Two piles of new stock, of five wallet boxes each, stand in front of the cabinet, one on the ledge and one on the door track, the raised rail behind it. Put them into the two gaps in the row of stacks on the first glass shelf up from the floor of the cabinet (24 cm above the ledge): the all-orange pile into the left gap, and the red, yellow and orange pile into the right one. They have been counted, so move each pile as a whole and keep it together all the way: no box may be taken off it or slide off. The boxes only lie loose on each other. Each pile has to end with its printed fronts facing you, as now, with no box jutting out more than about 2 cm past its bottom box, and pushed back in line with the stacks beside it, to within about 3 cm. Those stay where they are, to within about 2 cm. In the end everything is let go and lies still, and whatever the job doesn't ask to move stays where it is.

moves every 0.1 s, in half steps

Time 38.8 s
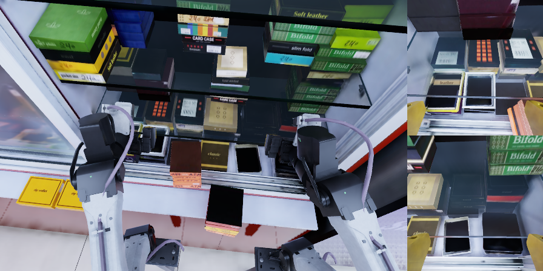C557 R562647337508558581599502489094 L444645350508551586599506487094

R500492494 L508510495496498506500
R501484488502500500500 L519520487489498509500
R502466478504500498492 L544530479485504515500
R504446470508500499492 L556536470483508519500
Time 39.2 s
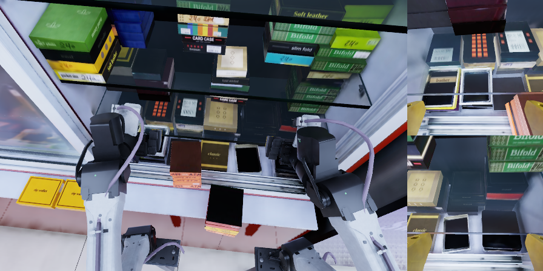C557 R561647335508559581599501490089 L450648349509555583598511482094

R504434468512500499495 L554534468485508519500
R510428469514502499493 L551530459488510521495
R512430469510504497493 L549530455492512526495
R512436473508504497500 L543526457494512524500
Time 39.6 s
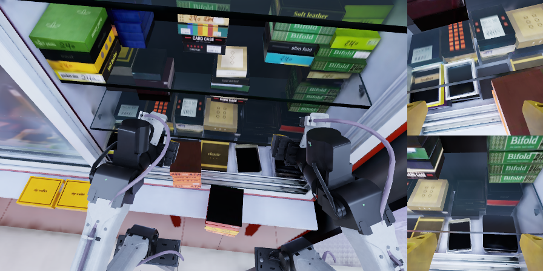C557 R561637331506554584600502491081 L464651343514560579593520468090

R512430475508504497493 L541522453498514526500
R514428475508504497493 L538520448500514528500
R512442479506504496500 L527518458500510524500
R511436485506504496493 L521514455506512524500
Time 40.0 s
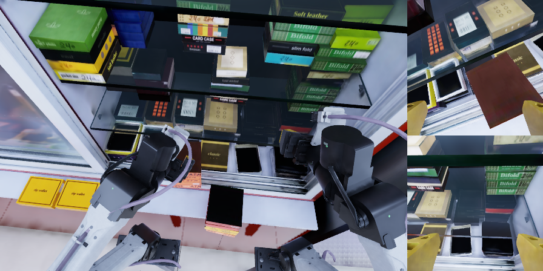C557 R562626328506549587600503492073 L474652336519561577584531455090

R513432487506504494493 L517510453510514527500
R513418491508502495491 L530510444516522529494
R515414491510502495494 L526508446518522529494
R513434491506502494494 L518508449522520530500
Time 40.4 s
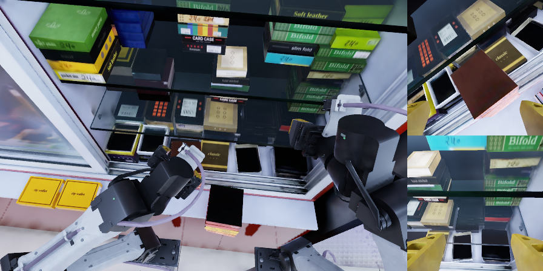C557 R563613327506544590600503492063 L483652326528557577569544443085

R513454493502502494500 L515510455524518528500
R510480495 L513510457526520526500
R508494497 L513510459528520524500
R508498497 L517510459531520522500
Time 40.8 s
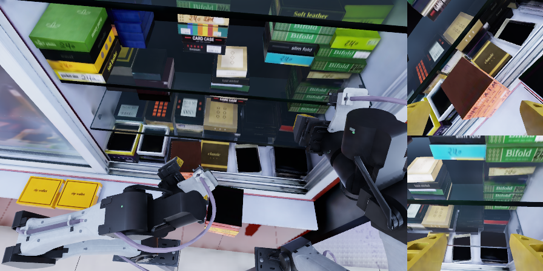C557 R563610327506544589600502492061 L491653316537552577551557436085

R508494497 L521512459533520520500
R508492497 L525516458535520520495
R508492497 L525520456535520520495
R506492498 L523524452535520518500
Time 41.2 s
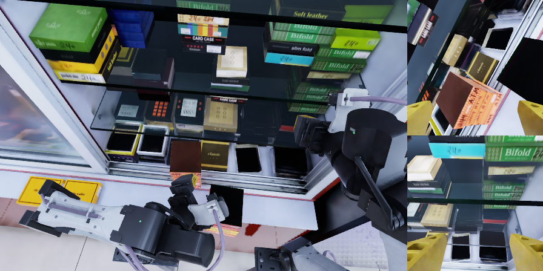C557 R563610326506545589600501492061 L499656306547547575532570437081

R506494498 L523528452537520519500
R504496500 L519536451537518519500
R502498500 L517538453537518519500
L508524472529510510500
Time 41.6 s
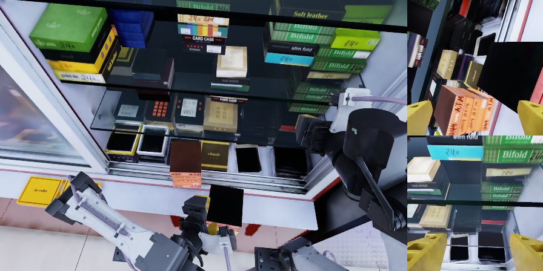C557 R564609326508544590600501491061 L505663295552542575514582444080

L508524472530510508500
L510526467530512506500
L510524469530512506500
L512532469530510506500
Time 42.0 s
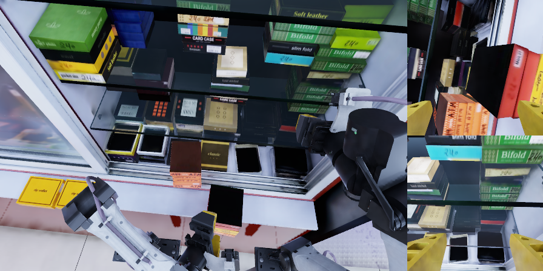C557 R564609326508544590600500491061 L508670287555537575506588453080

L514536467530508504500
L514538465532510504500
L516550471532506506500
L513556481530502504500
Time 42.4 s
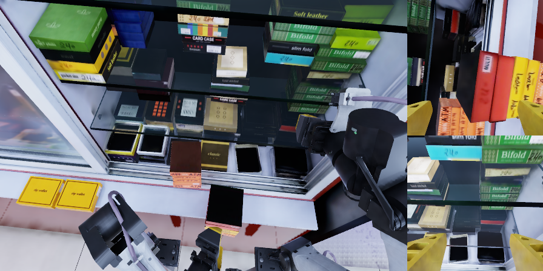C557 R564609326508544590600500491061 L512679281555530578499594465080

L515562483528498504500
L511544487520500501500
L510546497516496499500
L510552505514494499500
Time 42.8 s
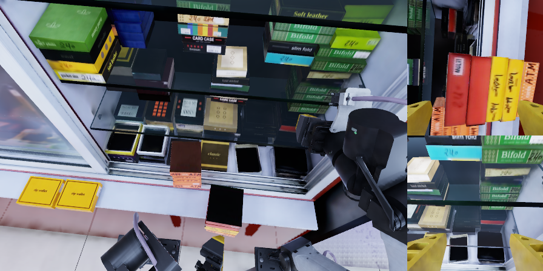C557 R564609326508544590600500491061 L513689279552524582497596473080

L511570511518490503500
L507550509514492503500
L503544514514492501500
L499540516512492501500
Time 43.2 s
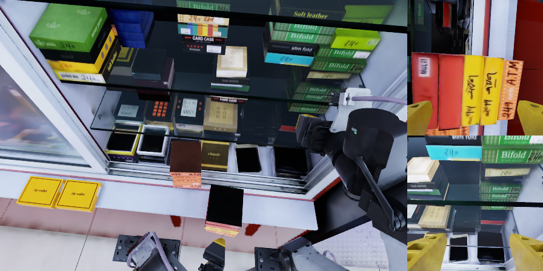C557 R564609326508544590600500491061 L514699280547520586496598479080

L496546522516492505500
L494542522516492507500
L497526516512496505500
L495518514514498507500
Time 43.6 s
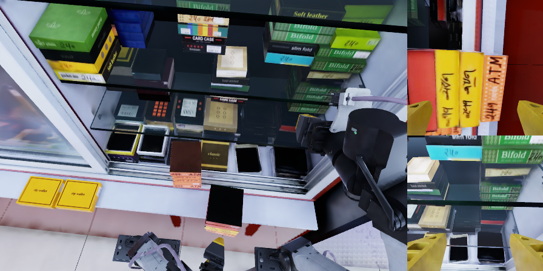C557 R564609326508544590600500491061 L514707282543517589496598483080

L493512514513498509500
L491510513515498511500
L493508516515498511500
L491506515513498511500
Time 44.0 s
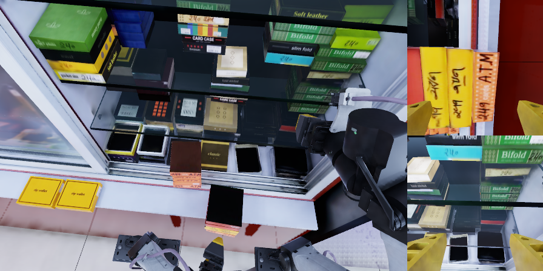C557 R564609326508544590600500491061 L513711284541515590494599486080

L491506515513498513500
L491504513515500513500
L491502511513500513500
L493496510513500511500
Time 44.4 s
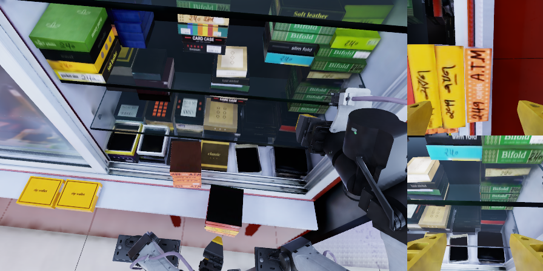C557 R564609326508544590600500491061 L513713285540514591492599488080

L495492508509500509500
L495490508509500509500
L493488510511502511500
L493488510511502511500
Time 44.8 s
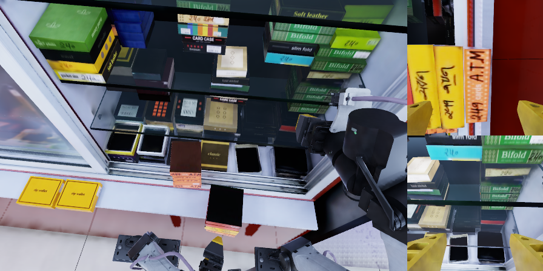C557 R564609326508544590600500491061 L513713285540514591492599488080

L493488508511502511500
L493490508509502509500
L496492504508500507500
L498494502
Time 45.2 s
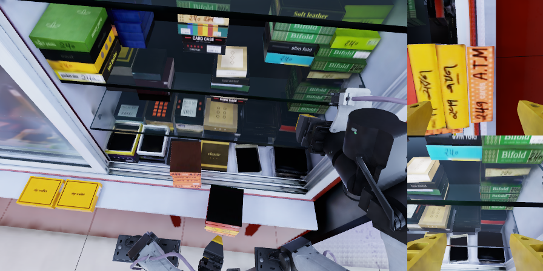C557 R564609326508544590600500491061 L512712285540512591489599492080

hold
hold
hold
hold
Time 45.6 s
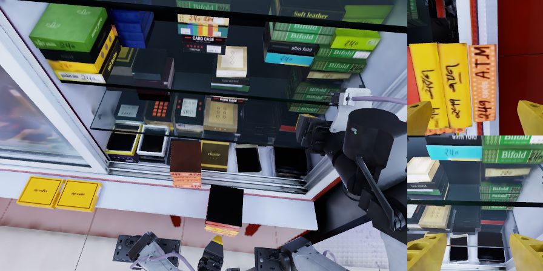C557 R564609326508544590600500491061 L512711286540511591488599493080

hold
L510504507500502498500
L519506511502506496500
L521506519502506498500
L518506523
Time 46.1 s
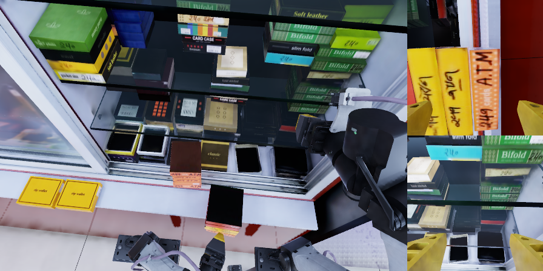C557 R564609326508544590600500491061 L514712288540510591488599495080

L516502525
L514498527
L514490523496502494500
L515488519495500492500
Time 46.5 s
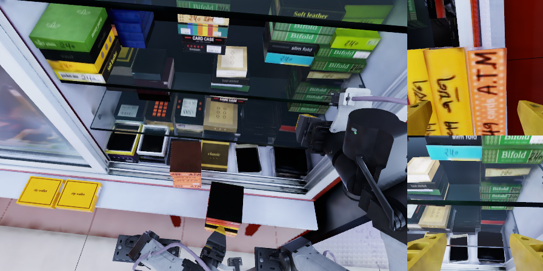C557 R564609326508544590600500491061 L514711293539509591486599496080

L509490511495500492460
L506492504495502492460
L506496498494502494460
L506496496496502494460
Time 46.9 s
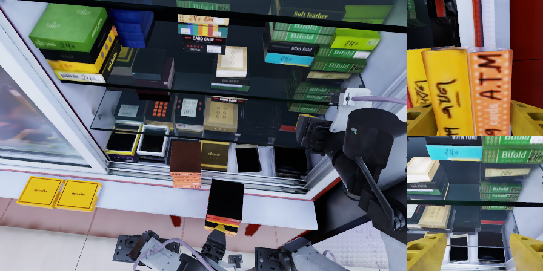C557 R564609326508544590600500491061 L514711295539510591486599495061

L506496496496500494460
L504496498496500494460
L506490496498502498490
L508486495500504502490
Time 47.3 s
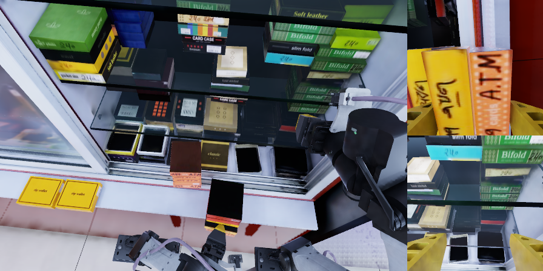C557 R564609326508544590600500491061 L514711295539510591486599495060

L517466489500508504490
L521446485501512508490
L527420486505516508490
L529400486509520511490
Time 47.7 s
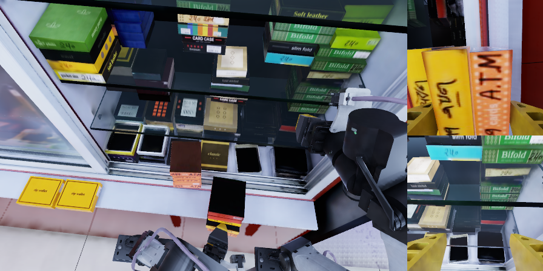C557 R564609326508544590600500491061 L516704294540515590486599490060

L531394490513520511490
L531392490515520509490
L533398492516518505490
L532402494518514503490
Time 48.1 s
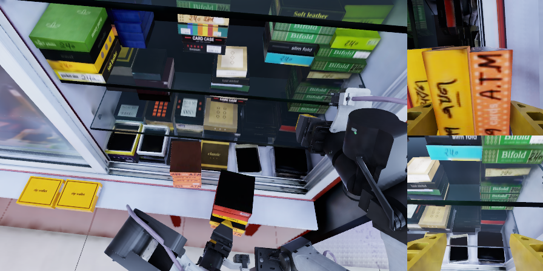C557 R564609326508544590600500491061 L518692293546519587483598487060

L530402496518512499490
L532400496518510497490
L530396498519508493490
L530392500519506489490
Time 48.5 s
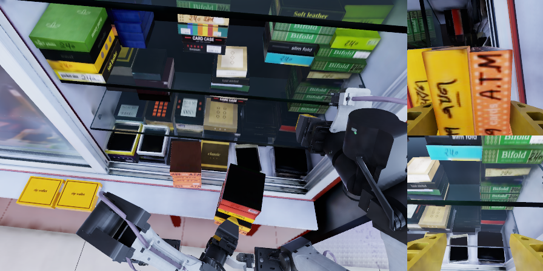C557 R564609326508544590600500491061 L521682293550521584477597489060

L530386504519504487490
L530378504517502483490
L535364508513500479490
L539354511512498475490
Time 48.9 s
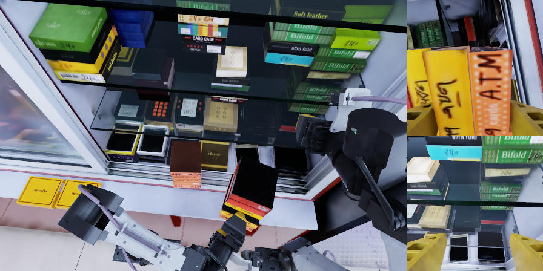C557 R564609326508544590600500491061 L525671294554518582473596497060

L548348523508494472490
L558342534504492468490
L548364525500492466490
L547378521497492460490
